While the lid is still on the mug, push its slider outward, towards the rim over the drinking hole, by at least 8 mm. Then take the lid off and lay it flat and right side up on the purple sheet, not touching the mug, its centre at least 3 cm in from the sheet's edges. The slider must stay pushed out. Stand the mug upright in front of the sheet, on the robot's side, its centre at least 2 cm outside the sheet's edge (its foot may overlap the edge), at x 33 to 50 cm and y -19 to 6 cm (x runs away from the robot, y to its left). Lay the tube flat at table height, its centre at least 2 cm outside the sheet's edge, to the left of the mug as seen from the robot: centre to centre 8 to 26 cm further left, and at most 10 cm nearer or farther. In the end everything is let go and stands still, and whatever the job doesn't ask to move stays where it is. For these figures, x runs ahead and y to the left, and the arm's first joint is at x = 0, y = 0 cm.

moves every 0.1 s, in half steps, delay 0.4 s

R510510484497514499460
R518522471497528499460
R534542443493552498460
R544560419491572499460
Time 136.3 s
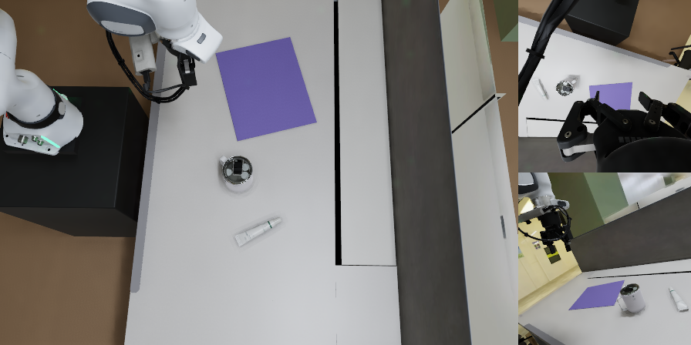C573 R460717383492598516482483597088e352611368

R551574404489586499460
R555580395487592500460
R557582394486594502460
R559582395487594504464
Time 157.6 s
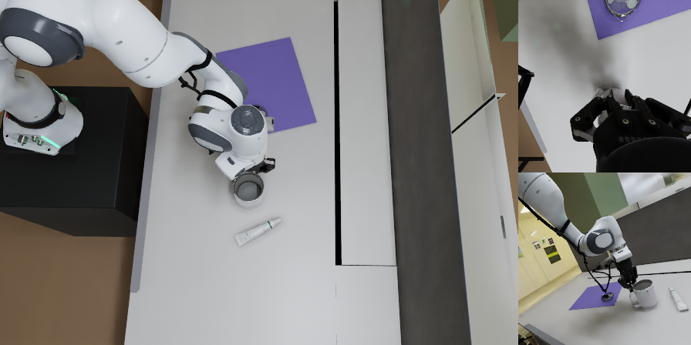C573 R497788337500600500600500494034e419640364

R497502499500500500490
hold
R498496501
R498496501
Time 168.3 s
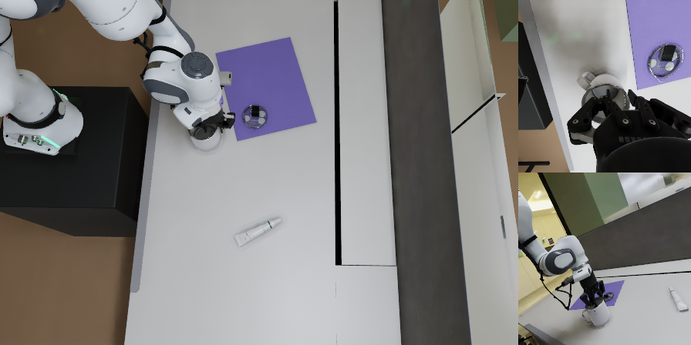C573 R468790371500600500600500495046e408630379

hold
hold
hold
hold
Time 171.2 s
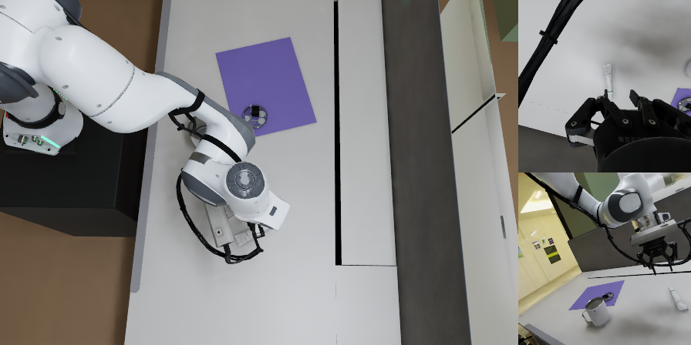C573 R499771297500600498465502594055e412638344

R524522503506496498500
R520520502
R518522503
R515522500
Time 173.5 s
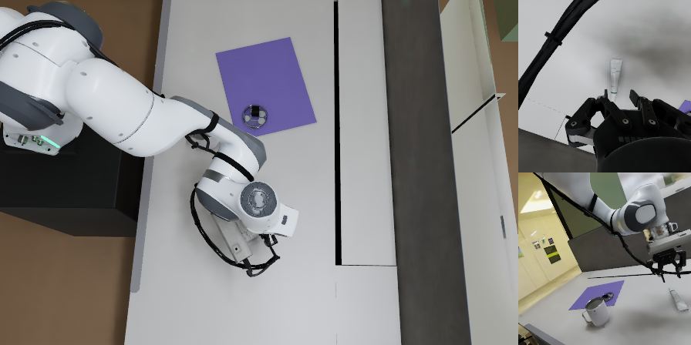C573 R502782297498600501454498589055e418648338

R520562491496502495500
R524538490496502495500
R526526490496502495500
R524518490496502495500
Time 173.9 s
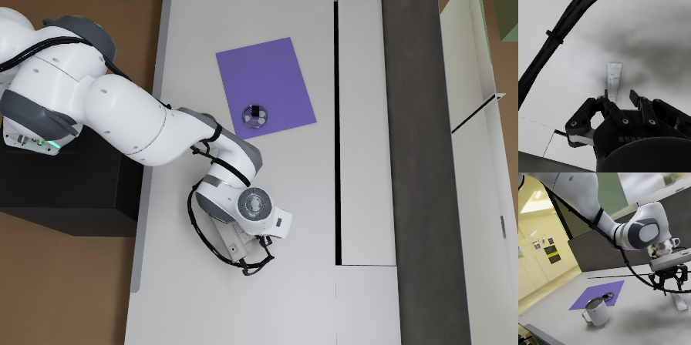C573 R499796298497600502455497589055e421653337

R523514493496502495500
R519514494496502495500
R519516494496502495500
R515514495497502497460
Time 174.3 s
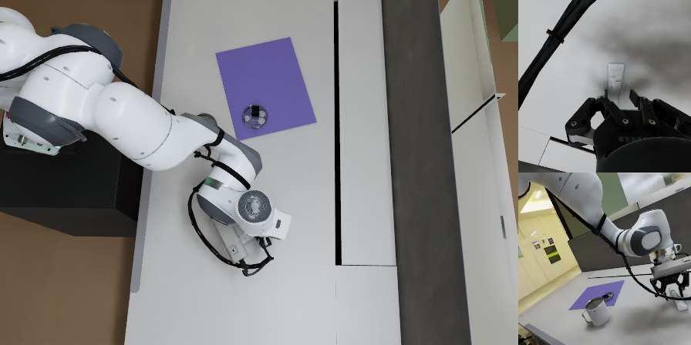C573 R500799298498600502455498589055e422656336

R511512496497502499460
R507506496497502499460
R503502497498502501460
R499498498500502500469
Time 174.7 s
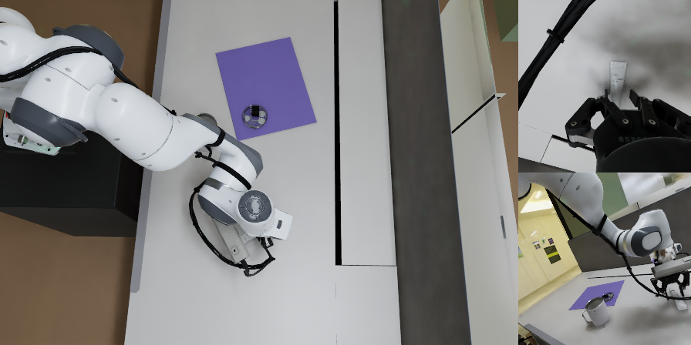C573 R502800297499600501455499589051e423657336

R497496499500502500473
R496496499500500500473
R496496499500500500473
R496496501
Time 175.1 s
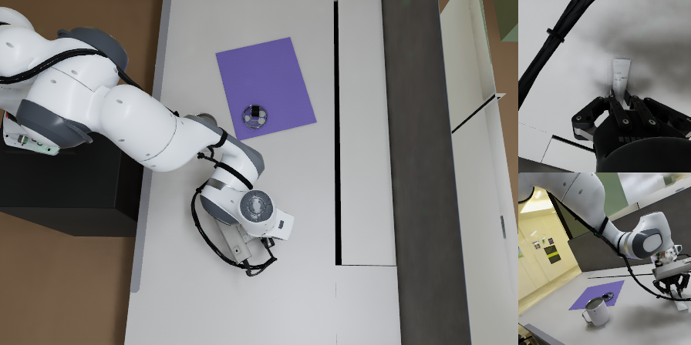C573 R503802297500600500455500590027e423659336

R498496501
R499496503
R499496503
R498496501
R498496501
R499496503
R499496503
R498496501
R498470501
R500444500500498500490
R492396515500494500490
R479360532501492504490
R455348571502488506490
R436348602502484506490
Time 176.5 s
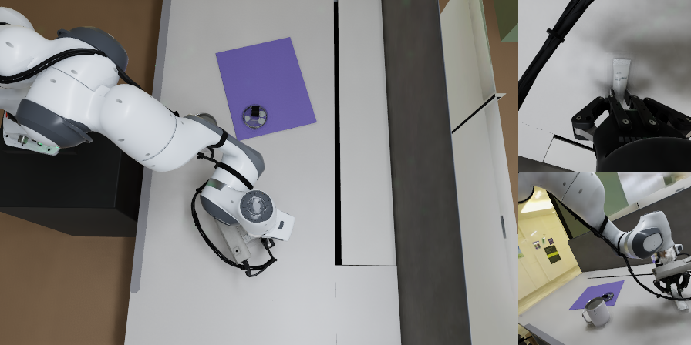C573 R504800296501600499456501590027e422656337

R415380636502482506490
R400410655502482506490
R391444667502484506490
R392466669499486504490
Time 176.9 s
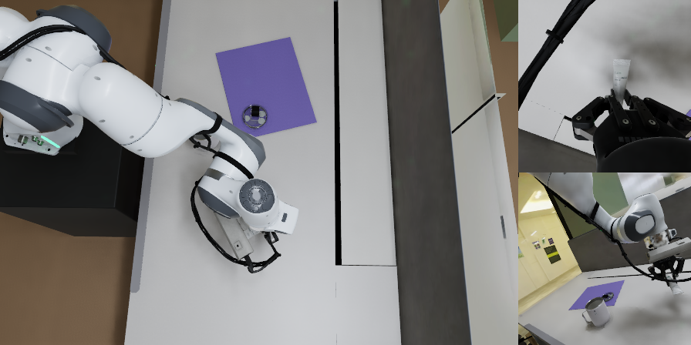C573 R505780301503600499453502588027e417645342

R395480665499488503490
R400486662496490501490
R405488658496490499490
R409488655496490499490
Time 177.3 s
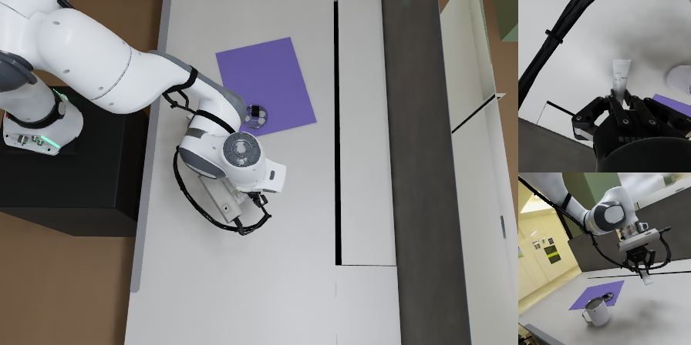C573 R494770325500600501446499584027e407630352

R410486654496488499490
R414484653497488497490
R418484652497488497490
R420484651497490497490
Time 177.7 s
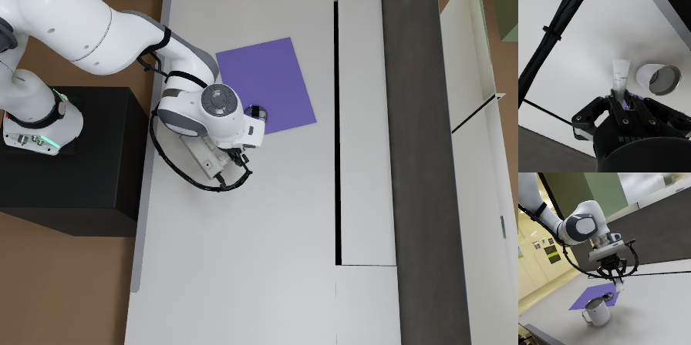C573 R481770351499600502442498582027e399623361

R422484651497490497490
R424484650497490497490
R425496648497488497490
R429506646497488497490
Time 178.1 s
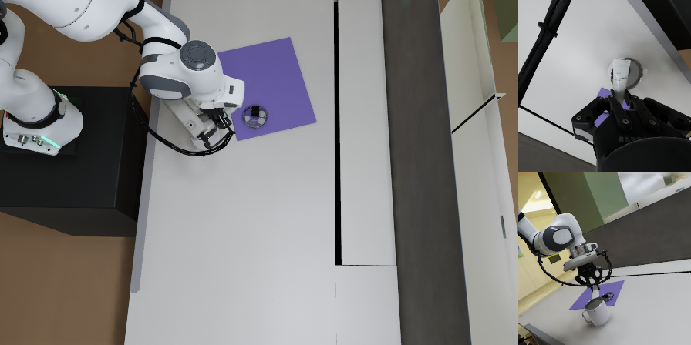C573 R469770376498600502438498578027e392619369

R442552621497488497490
R456592598497488497490
R477626560499490498490
R495648529500492500490
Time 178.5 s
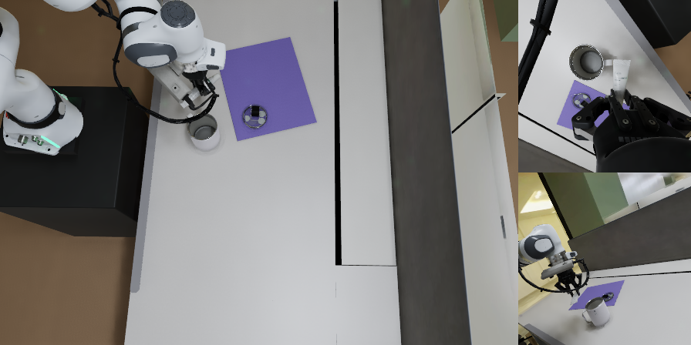C573 R457770400498600501434498575027e389618376

R509638510500494500490
R520620504500494500490
R525588507
R526564509
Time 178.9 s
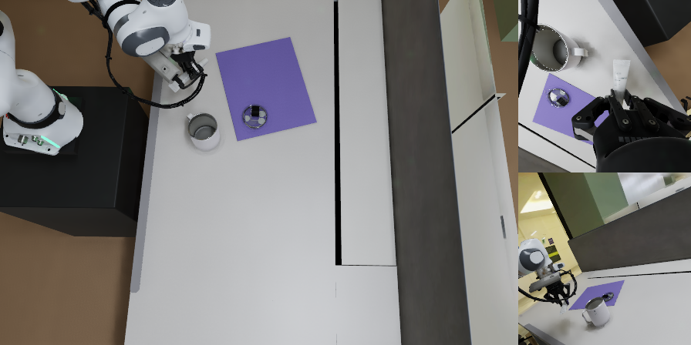C573 R449783412500600500430500571027e396622382

R524546509
R521538508
R519528509
R517520507
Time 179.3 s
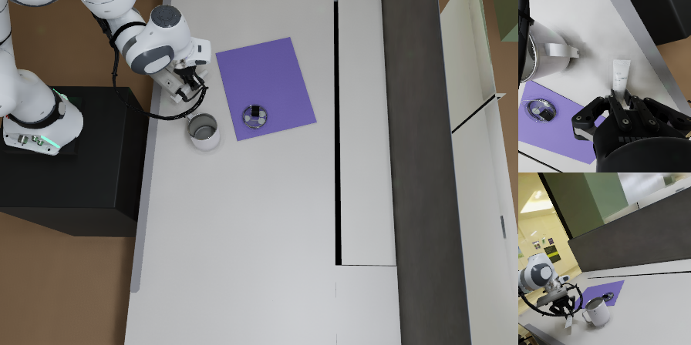C573 R448797411499600500429499570027e408631387

R516514505
R516512505
R516510505497498499523
R514510506497498499523
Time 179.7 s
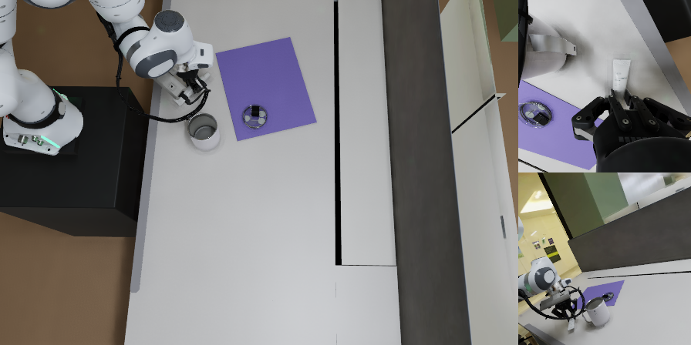C573 R449800411499600500429499570027e411635389

R512510505498498501523
R505508503500498500514
R502506499501498502505
R499502498
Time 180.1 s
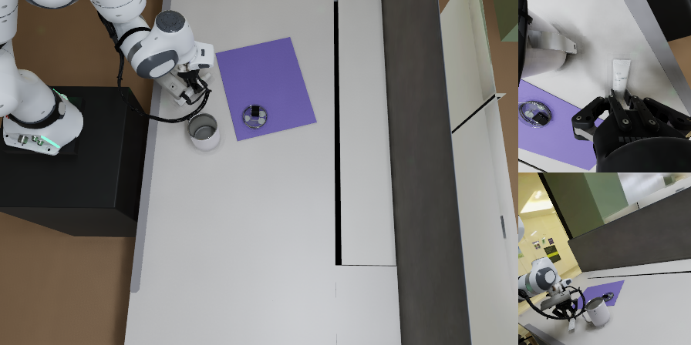C573 R450801412500600500428500570036e412635389

hold
hold
R497498499
R497498499
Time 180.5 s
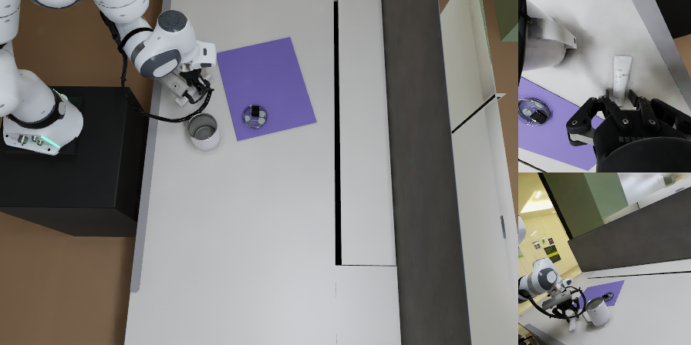C573 R451802413500600500427500569050e413636390

R496498501
R496498501
R496498501
hold
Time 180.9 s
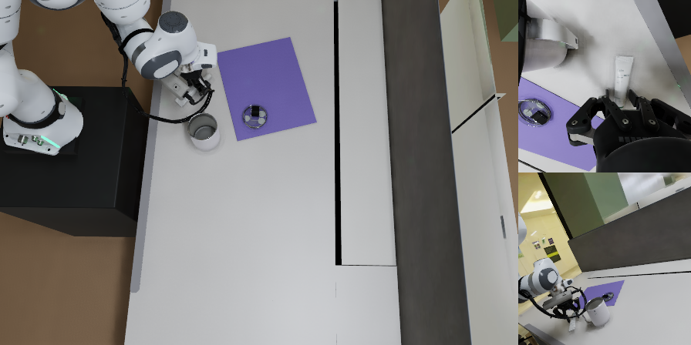C573 R452802412500600500428500569050e413637389

hold
hold
hold
hold
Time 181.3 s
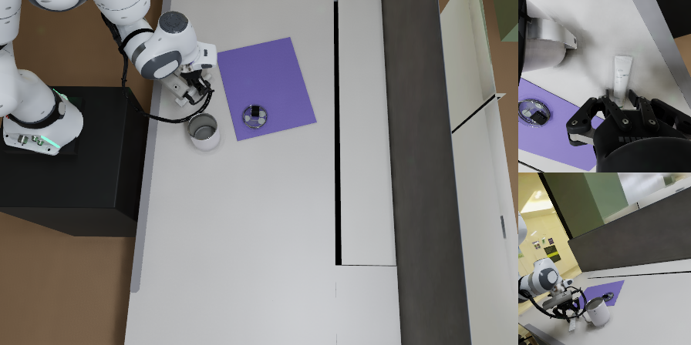C573 R451802412500600500428499569050e413636389

R501470497
R501444497
R501400497
R497364497
R491354492
R486358488
R479388488
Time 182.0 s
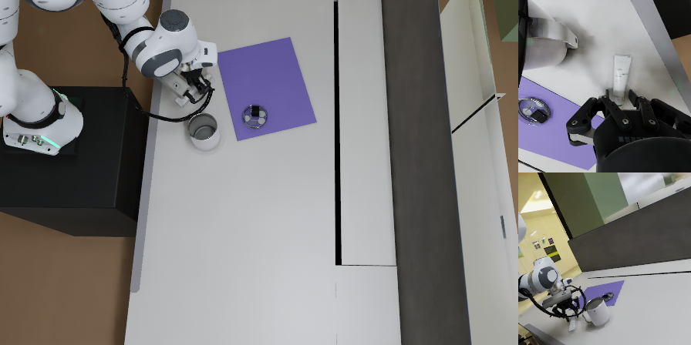C573 R452798413499600500427499569050e410633386

R478416490
R479450492
R482474495
R484490497
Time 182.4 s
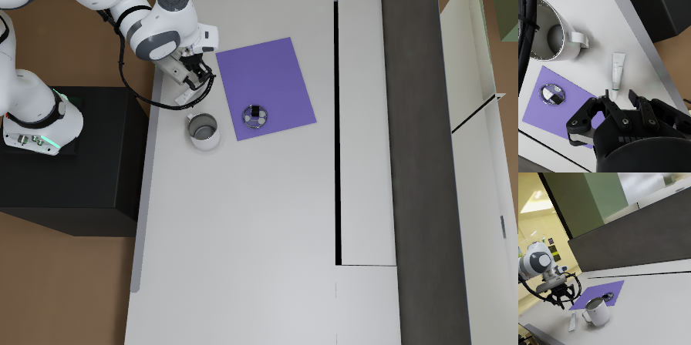C573 R454779413499600500427499568050e398623380

R487496498
R490496501
R494494502
R498494501
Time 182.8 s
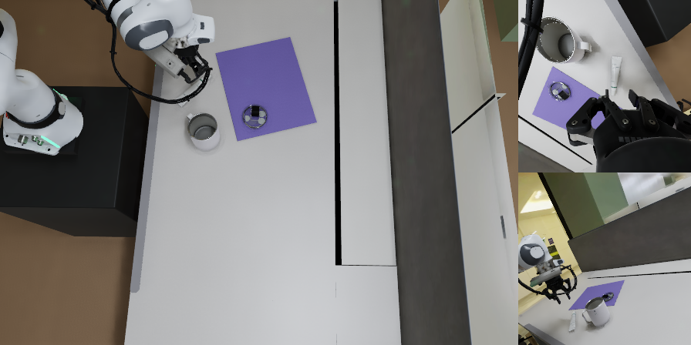C573 R452773412500600499427500568050e390618378

R501494502
R501498502
hold
hold
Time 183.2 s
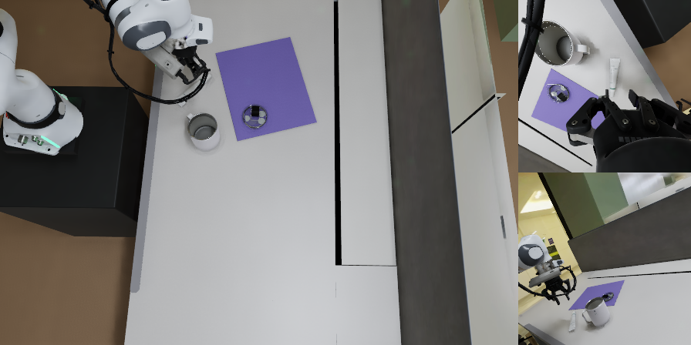C573 R451773412499600500427499569050e389618378

R503502503
R503502503
hold
hold
